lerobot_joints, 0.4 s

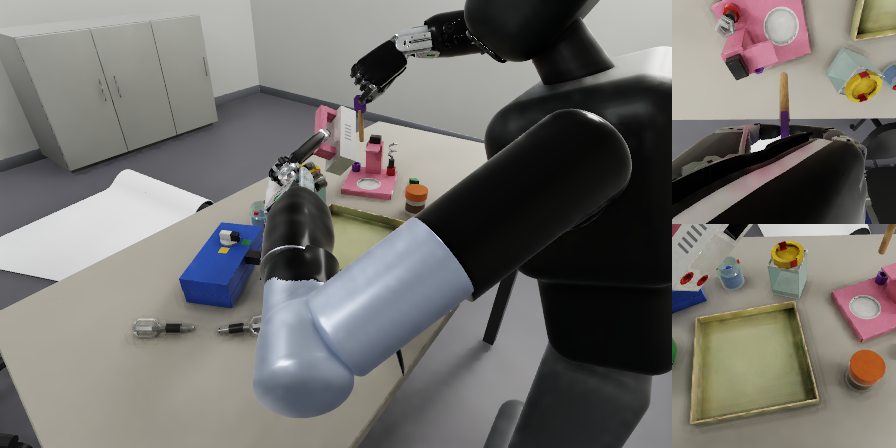R joints -122 -68 99 -78 38 -34 -5, 460 -188 207, 36 13 -92, -7 99 12, 7, tips 1 37 138, -7 62 129, -10 40 76, -28 43 76, -45 48 72. L joints -48 57 -32 -109 103 24 8, 364 96 231, 17 -96 20, 65 -5 -76, 21, tips -21 23 138, -11 61 126, 0 49 79, 16 48 69, 34 54 70. Camera -32 591 496, 49 -67 -56, -81 -59 0
{"right_j1.pos": -121.7, "right_j2.pos": -68.2, "right_j3.pos": 98.9, "right_j4.pos": -77.9, "right_j5.pos": 38.0, "right_j6.pos": -34.1, "right_j7.pos": -4.6, "right_grip.pos": 7, "right_thumb_x.pos": 1.4, "right_thumb_y.pos": 36.6, "right_thumb_z.pos": 138.3, "right_index_x.pos": -7.3, "right_index_y.pos": 62.4, "right_index_z.pos": 128.6, "right_middle_x.pos": -10.3, "right_middle_y.pos": 40.2, "right_middle_z.pos": 75.7, "right_ring_x.pos": -28.0, "right_ring_y.pos": 43.4, "right_ring_z.pos": 75.9, "right_little_x.pos": -45.3, "right_little_y.pos": 47.7, "right_little_z.pos": 72.2, "left_j1.pos": -48.4, "left_j2.pos": 56.9, "left_j3.pos": -31.8, "left_j4.pos": -109.0, "left_j5.pos": 102.5, "left_j6.pos": 24.3, "left_j7.pos": 8.1, "left_grip.pos": 23, "left_thumb_x.pos": -20.5, "left_thumb_y.pos": 23.2, "left_thumb_z.pos": 138.5, "left_index_x.pos": -10.6, "left_index_y.pos": 61.5, "left_index_z.pos": 125.6, "left_middle_x.pos": 0.4, "left_middle_y.pos": 49.0, "left_middle_z.pos": 79.2, "left_ring_x.pos": 16.2, "left_ring_y.pos": 48.0, "left_ring_z.pos": 68.9, "left_little_x.pos": 34.3, "left_little_y.pos": 54.5, "left_little_z.pos": 69.6}

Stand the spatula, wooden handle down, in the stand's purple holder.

{"right_j1.pos": -114.0, "right_j2.pos": -64.7, "right_j3.pos": 102.9, "right_j4.pos": -71.0, "right_j5.pos": 59.1, "right_j6.pos": -27.1, "right_j7.pos": -21.9, "right_grip.pos": 0, "right_thumb_x.pos": 1.4, "right_thumb_y.pos": 36.6, "right_thumb_z.pos": 138.3, "right_index_x.pos": -7.4, "right_index_y.pos": 62.8, "right_index_z.pos": 128.9, "right_middle_x.pos": -10.3, "right_middle_y.pos": 40.2, "right_middle_z.pos": 75.7, "right_ring_x.pos": -27.9, "right_ring_y.pos": 43.4, "right_ring_z.pos": 75.8, "right_little_x.pos": -45.3, "right_little_y.pos": 47.7, "right_little_z.pos": 72.2, "left_j1.pos": -48.4, "left_j2.pos": 56.9, "left_j3.pos": -31.8, "left_j4.pos": -109.0, "left_j5.pos": 102.5, "left_j6.pos": 24.3, "left_j7.pos": 8.1, "left_grip.pos": 0, "left_thumb_x.pos": -20.6, "left_thumb_y.pos": 22.8, "left_thumb_z.pos": 138.6, "left_index_x.pos": -10.6, "left_index_y.pos": 61.2, "left_index_z.pos": 125.4, "left_middle_x.pos": 0.3, "left_middle_y.pos": 49.0, "left_middle_z.pos": 79.2, "left_ring_x.pos": 16.2, "left_ring_y.pos": 48.0, "left_ring_z.pos": 68.9, "left_little_x.pos": 34.3, "left_little_y.pos": 54.5, "left_little_z.pos": 69.6}
